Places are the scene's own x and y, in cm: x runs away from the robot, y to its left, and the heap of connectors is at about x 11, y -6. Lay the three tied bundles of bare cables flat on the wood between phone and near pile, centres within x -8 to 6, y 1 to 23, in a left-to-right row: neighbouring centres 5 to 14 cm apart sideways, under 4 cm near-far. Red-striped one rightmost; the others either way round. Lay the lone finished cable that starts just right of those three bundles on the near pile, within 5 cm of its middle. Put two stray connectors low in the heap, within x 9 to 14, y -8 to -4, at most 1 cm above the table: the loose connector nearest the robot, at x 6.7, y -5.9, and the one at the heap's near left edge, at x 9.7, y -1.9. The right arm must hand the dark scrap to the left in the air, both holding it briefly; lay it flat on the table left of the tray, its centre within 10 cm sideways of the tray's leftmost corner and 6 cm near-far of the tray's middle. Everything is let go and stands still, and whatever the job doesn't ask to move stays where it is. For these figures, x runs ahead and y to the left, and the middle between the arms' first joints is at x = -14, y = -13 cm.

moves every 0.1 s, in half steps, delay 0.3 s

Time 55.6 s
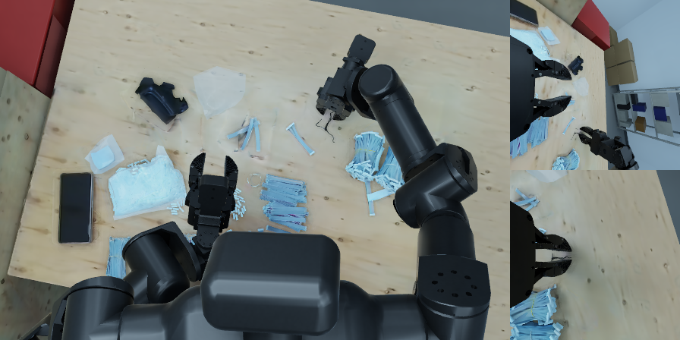C582 R550873347499600500590501457020e577764284 L484822310503560580599510489040e416772208

R500500500
R500500500
hold
R500500498
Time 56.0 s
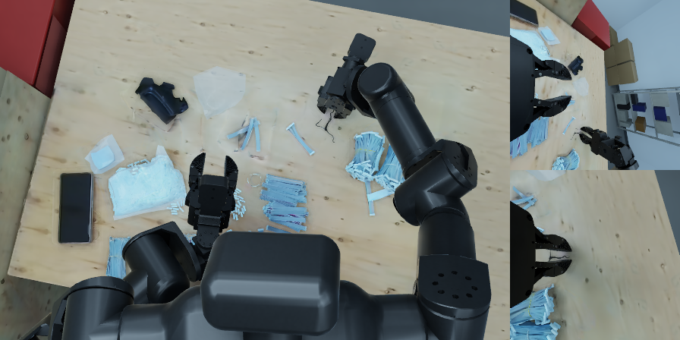C582 R551873348500600501590501457020e577763285 L484822310503560580599510489040e416772208

hold
R503502493
R504504489
R502502491500500502480
